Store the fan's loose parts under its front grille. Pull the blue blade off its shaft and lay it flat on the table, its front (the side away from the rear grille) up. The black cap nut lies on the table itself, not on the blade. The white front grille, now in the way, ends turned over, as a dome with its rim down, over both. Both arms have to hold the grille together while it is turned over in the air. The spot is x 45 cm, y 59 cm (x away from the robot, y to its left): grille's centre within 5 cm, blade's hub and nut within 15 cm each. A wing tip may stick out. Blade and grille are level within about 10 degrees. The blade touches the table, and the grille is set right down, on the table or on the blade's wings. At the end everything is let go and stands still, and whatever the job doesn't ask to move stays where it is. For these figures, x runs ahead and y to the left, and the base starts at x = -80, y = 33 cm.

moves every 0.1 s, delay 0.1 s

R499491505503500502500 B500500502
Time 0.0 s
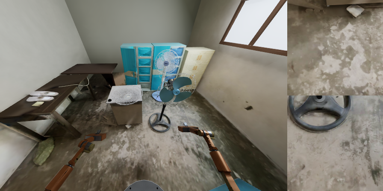C541 R611715363500580560600501500083e618653234 L392722348502579561600498499083e386652220 E500542

R494484508506501504500 L496501499
R493469517512502506500 L496501499
R491457523516502508500 L498501499
R491454525517502509500
R491453526518502509500
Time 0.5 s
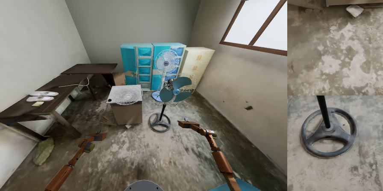C541 R608695375493562578599513498083e619653234 L392722348502579561600498499083e386652220 E500542

R491453526518502509500
R491453526518502509500
R491453526518502508500
R492452526517502508500
R492452526517502509500
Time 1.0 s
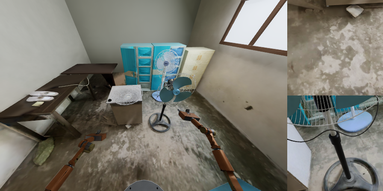C541 R606669389490532594596528500083e621652237 L392722348502579561600498499083e386652220 E500542

R491452527518503509500
R491459529516502508500
R492465531513501507500
R494476533509501504500
R493487535505501502500
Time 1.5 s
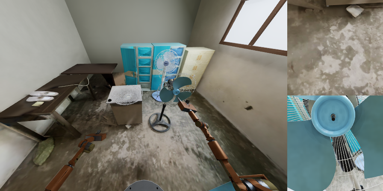C541 R603644407492500600591540507083e626651251 L392722348502579561600498499083e386652220 E500542

R494494526
R495500517
R496503507
R497503500
R497504499
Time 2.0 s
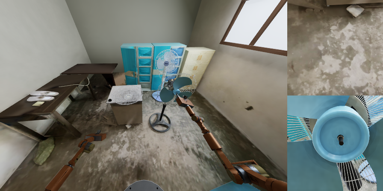C541 R602643416493498600591541507083e626649261 L392722348502579561600498499083e386652220 E500542

R496504499
R497504498
R497504498
R497504498
R497504498
R497504498
R498503499
R499502499
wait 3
R499503504
R499505508
R498508515
R498510522
R498507522500499500500
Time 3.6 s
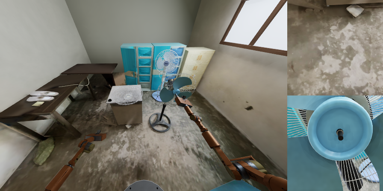C541 R600647422492499600591541508083e627647267 L392722348502579561600498499083e386652220 E500542

R498503520
R499501518
R498499516
R498499511
R499499507
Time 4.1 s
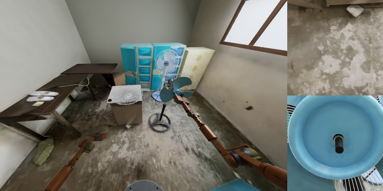C541 R599647431491498600591541508083e630643276 L392722348502579561600498499083e386652220 E500542

R500500504501500500460
R500500501501500500460
R499501500500500500460
R499500500500500500460
R500500500499500500460
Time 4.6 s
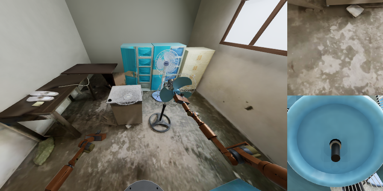C541 R600647432492498600591541508066e630642278 L392722348502579561600498499083e386652220 E500542

hold
hold
hold
hold
R500501494
R501501489
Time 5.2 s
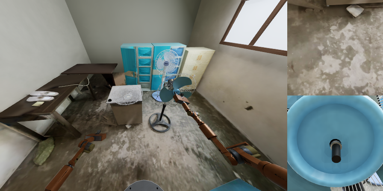C541 R600647431492499600591541508066e630643276 L392722348502579561600498499083e386652220 E500542

R501501481
R501501473 Le490499501
R503502470 L505498496503503502500e489497492
R502502470 L509497492506506504500
R502501469 L519494485512510506500
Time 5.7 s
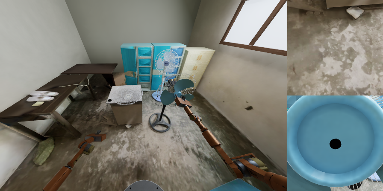C541 R601648417491499600591541508066e629648262 L394721347502576564600501495083e385650215 E500542

R503502467 L527491480516514508500
R503502460 L530492476516515509500e513489459
R502502452 L530492476517515510500
R491504457493500500490 L530491477517515510500
R481506466486500499490 L531491477517515509500
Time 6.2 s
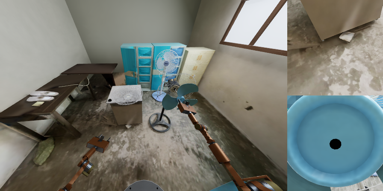C541 R601649396491504600591541506066e620651244 L410715336512552584593525471083e394646198 E500542

R469505474482501500490 L531491477517515508500
R462505479479501500490 L530491476517515508500
R458504480478501500490 L530490477517515509500
R459503481478501499490 L530491478517515509500
R459502482478501499490e458486519 L530490478517515509500
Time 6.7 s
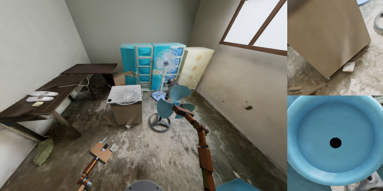C541 R581652384493543590592537490066e578648239 L426709324532525591575552459083e408642189 E500542

R459501483478501499490e476490524 L530490478517514509500
R462501483478500498490 L531490477517514509500
R461502482478500499490 L532489477516514510500e482501500
R460501483479500499490e491491536 L534488475516514511500e479500498
R461501483478500498490e493489539 L535489472516514512500
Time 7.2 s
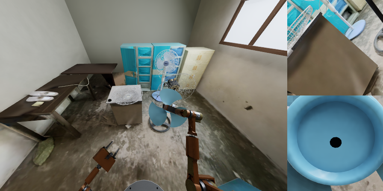C541 R559655373495577563592528473066e562641254 L443702312553504584551578464083e406641187 E500542

R462501483478500498490 L538489471516512513500
R460500483479500498490 L540487470516511514500
R459501482478500498490e491481539 L543486467515511515500e493492487
R461501483478500499490e493479540 L545485466515510515500e490491485
R463501484479500499490 L544486465515509515500
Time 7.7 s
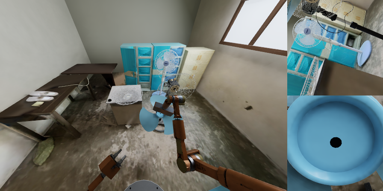C541 R538657362498597525593511465066e556631273 L467695295571498571519597484083e404639183 E500542

R463501483479500498490 L543486466515508516500
R472500488485500499490e499483528 L532490476510506511500e496492489
R482499493491499500490e509493522 L520494484506504507500e487496495
R494500498496499499490 L508498492503502504500
L502500498
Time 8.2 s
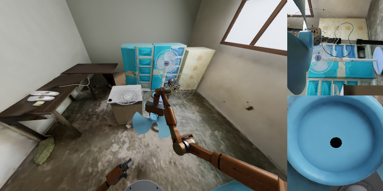C541 R526658357500600501593500463066e554623286 L481690284578500563500600501083e402635178 E500542

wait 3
B504503500
B508505500
B512508500
B515510500
B516511500
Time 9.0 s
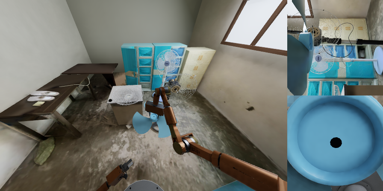C541 R521659358500600501593500463066e548624287 L476691285577500563500600501083e397636178 E500542

B516511500
B516511500
B516511500
B516511500
B516511500
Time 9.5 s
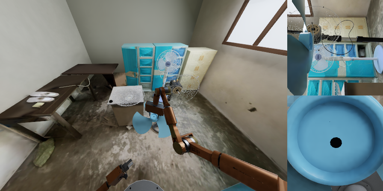C540 R522653360500600501593500464066e551618290 L478685286577500564500600501083e400630179 E500542

B516511500
B516511500
B515511500
B515511500
B516511500
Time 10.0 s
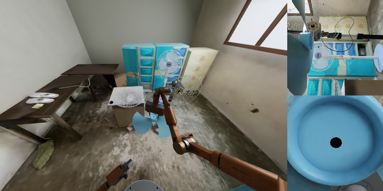C540 R525653362500600501593500463066e553618291 L480685288577500563500600501083e402631182 E500542

B516510500
B516510500
B516511500
B516511500
B516511500
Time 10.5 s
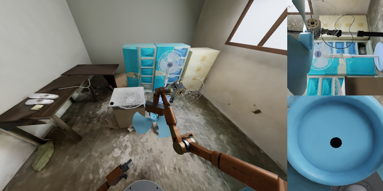C541 R523654356500600501593500464066e552619286 L479686282577500564500600501083e401631176 E500542

B516511500
B516511500
B516511500
B516511500
B516511500
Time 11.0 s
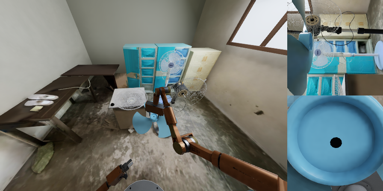C540 R524654359501600501593500463066e551619288 L479686285578500563500600501083e399631179 E500542

B516511500
B516511500
B516511500
B515511500
B515511500
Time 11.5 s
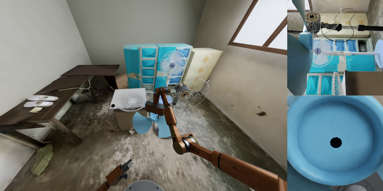C540 R523655361500600501593500464066e552620290 L479686287577500564500600501083e401632179 E500542

B515511500
B516511500
B516511500
B516511500
B516511500
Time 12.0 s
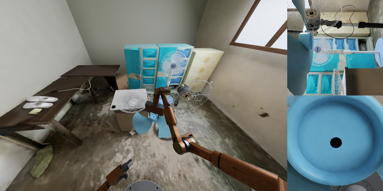C540 R523657359500600501593500464066e552622288 L479689285577500564500600501083e402634178 E500542

B516510500
B516510500
B516511500
B516511500
B516511500
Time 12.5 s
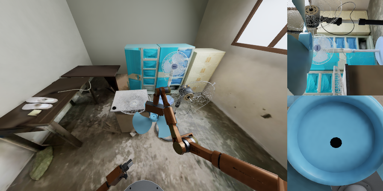C540 R522656358501600501593500463066e550621287 L477688285578500563500600501083e397633179 E500542

B516511500
B516511500
B516511500
B516511500
B516511500
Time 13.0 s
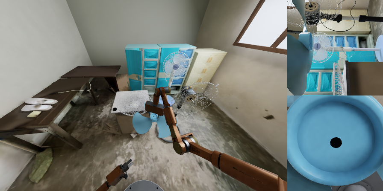C540 R519654361501600501593500463066e547619291 L475686288577500563500600501083e396631181 E500542

B516511500
B516511500
B515511500
B515511500
B515511500
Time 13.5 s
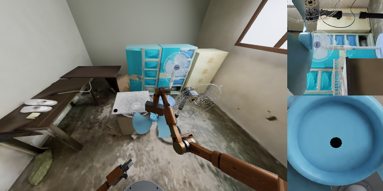C540 R518659355500600501593500464066e547624284 L474691281577500564500600501083e396636174 E500542

B516511500
B516511500
B516511500
B516510500
B516510500
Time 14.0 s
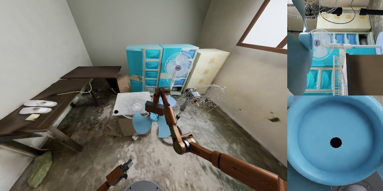C540 R521655361501600501593500463066e549620290 L476687287578500563500600501083e396633181 E500542

B516510500
B516511500
B516511500
B516511500
B516511500
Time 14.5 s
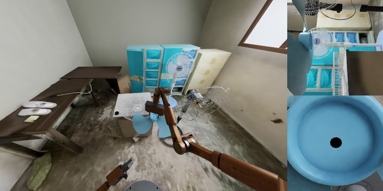C541 R523655358501600501593500463066e551620287 L478687284577500563500600501083e400633177 E500542

B516511500
B516511500
B516511500
B516511500
B516511500
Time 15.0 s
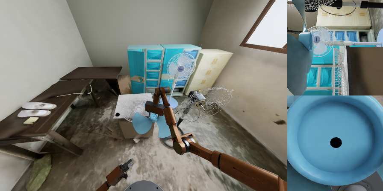C540 R521656360500600501593500464066e549621289 L476688286577500564500600501083e398633179 E500542

B515511500
B515511500
B515511500
B516511500
B516511500
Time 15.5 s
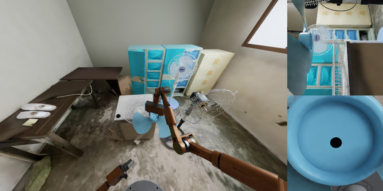C540 R523654360500600501593500464066e551619290 L478686286577500564500600501083e400631179 E500542

B516511500
B516511500
B516511500
B516511500
B516511500
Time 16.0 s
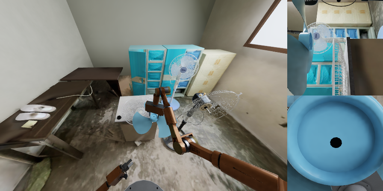C540 R522654360501600501593500464066e550619289 L478686286577500564500600501083e399631179 E500542

B516511500
B516511500
B516511500
B516510500
B516510500
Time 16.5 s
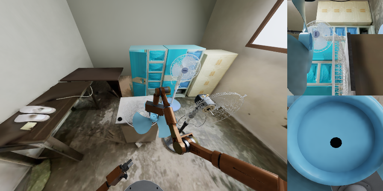C541 R522657359501600501593500464066e550622289 L477689285577500564500600501083e399634178 E500542

B516511500
B516511500
B516511500
B516511500
B515511500
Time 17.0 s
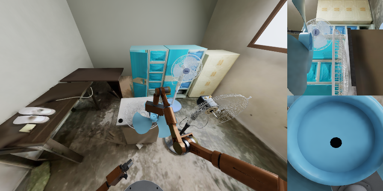C540 R522657362501600501593500463066e550622291 L477689288577500563500600501083e398635181 E500542

B515511500
B515511500
B516511500
B516511500
B516511500
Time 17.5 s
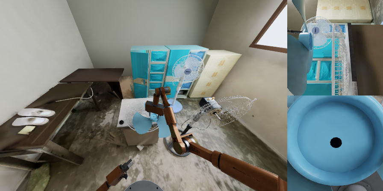C541 R519657358501600501593500464066e547622288 L474689285577500564500600501083e396634178 E500542

B516511500
B516511500
B516511500
B516511500
B516511500
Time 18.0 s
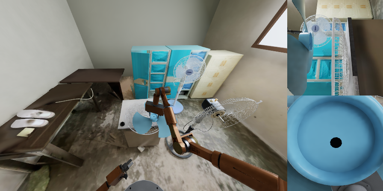C541 R521659359500600501593500464066e550624288 L477691285577500564500600501083e400636177 E500542

B516510500
B516510500
B516511500
B516511500
B516511500
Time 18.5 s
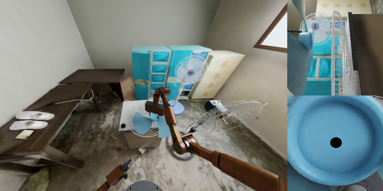C540 R527657363501600501593500463066e555622292 L482689290577500563500600501083e403634183 E500542

B516511500
B516511500
B515511500
B515511500
B516511500
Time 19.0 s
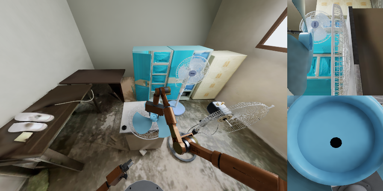C540 R524657363500600501594500465066e553622293 L481689288576500565500600501083e404634180 E500542

B516511500
B516511500
B516511500
B516511500
B516511500
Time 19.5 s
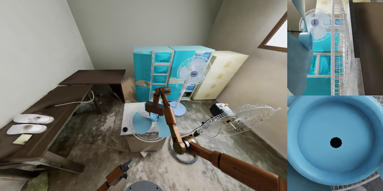C540 R522651361501600501593500463066e550616290 L477683287578500563500600501083e398629181 E500542

B516511500
B516511500
B516511500
B516510500
B516510500
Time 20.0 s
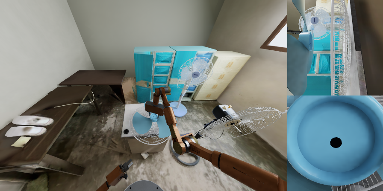C540 R522656361501600501593500464066e551621290 L478688287577500564500600501083e400633180 E500542

B515511500
B515511500
B515511500
B516511500
B516511500
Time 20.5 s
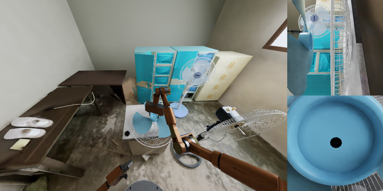C540 R522655356501600501593500464066e551620285 L478687282577500564500600501083e400632175 E500542

B516511500
B516511500
B516511500
B516511500
B516511500
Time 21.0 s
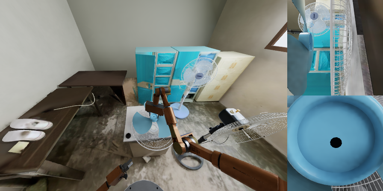C540 R521655361501600501593500463066e548620290 L476687287578500563500600501083e396632181 E500542

B516511500
B516511500
B516511500
B516511500
B516511500
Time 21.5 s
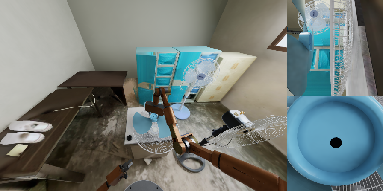C541 R522657358501600501593500463066e550622287 L477688285577500563500600501083e398634178 E500542

B516511500
B516510500
B516510500
B516510500
B515511500
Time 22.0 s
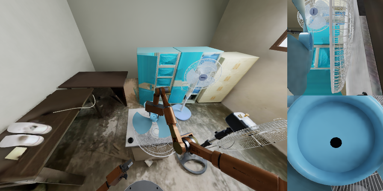C540 R521655359501600501593500463066e549620289 L476687286577500563500600501083e398632179 E500542

B515511500
B515511500
B516511500
B516511500
B516511500
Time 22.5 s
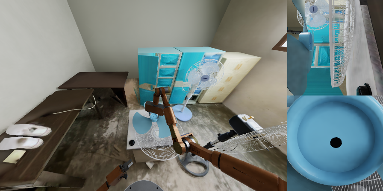C540 R524657358501600501593500463066e553622287 L480689284577500563500600501083e401634177 E500542

B516511500
B516511500
B512508500
B508505500
hold
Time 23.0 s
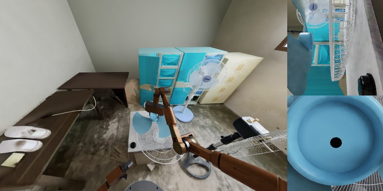C540 R521654359501600501593500463066e549619288 L476686286578500563500600501083e398631179 E500542

hold
hold
hold
L507501505500500500474
L514502511500500500474
L524502520500500499494
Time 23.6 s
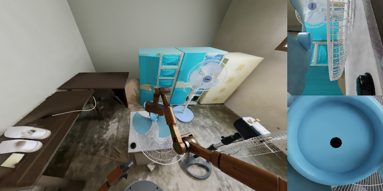C540 R522654359501600501593500463066e549619288 L479686287577500563500600500057e399633182 E500542

L533503527e505516528
L531501526e501515528
L525501522
L522500518
L520499516
